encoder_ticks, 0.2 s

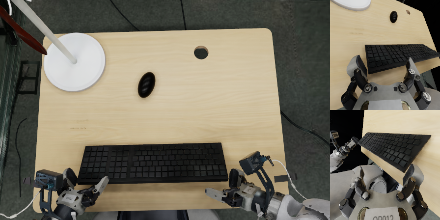R joints -136 34 73 -132 26 -20 -18, 254 -161 111, 34 75 -56, 28 -65 -71, 113. L joints 139 -47 -77 -133 41 16 -6, 283 190 100, 79 -35 -50, -15 -91 39, 113. Camera 313 -27 873, 19 1 -98, -1 -100 -1
504,2432,2883,550,2344,1825,1846,113,3625,1514,1177,536,2515,2228,1977,113

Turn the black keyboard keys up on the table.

451,2427,2923,568,2377,1804,1888,110,3622,1514,1188,538,2485,2226,1938,110
